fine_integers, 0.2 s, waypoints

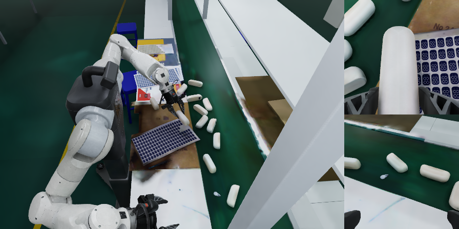R 254 -408 242, 76 31 -56, 39 -92 1, 82. L 353 186 112, 40 -46 -79, -88 -44 -19, 34. Camera 245 -683 995, 5 70 -71, 100 -7 0
25434,-40786,24190,-25806,-5279,-13646,8240,35343,18629,11223,23524,-15647,9262,3397

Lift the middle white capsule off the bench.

25434,-40786,24191,-25806,-5279,-13646,8240,36621,14088,11947,22003,-17390,8983,2271
